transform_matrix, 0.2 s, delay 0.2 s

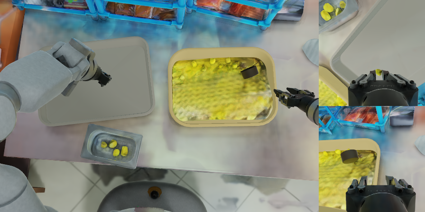R 492 -397 103, 50 31 -81, 23 -95 -22, 46. L 486 171 120, 14 -19 -97, 58 81 -8, 16. Camera 154 -21 1353, 20 1 -98, 7 -100 0
right matrix: 0.837 0.225 0.499 0.492 0.071 -0.948 0.309 -0.397 0.543 -0.223 -0.810 0.103; gripper: 0.046
left matrix: -0.804 0.578 0.138 0.486 0.551 0.812 -0.192 0.171 -0.224 -0.078 -0.972 0.120; gripper: 0.016

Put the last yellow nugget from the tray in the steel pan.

right matrix: 0.837 0.226 0.499 0.492 0.072 -0.949 0.308 -0.397 0.543 -0.222 -0.810 0.103
left matrix: -0.926 0.351 0.143 0.400 0.325 0.930 -0.172 0.133 -0.194 -0.113 -0.975 0.127; gripper: 0.012
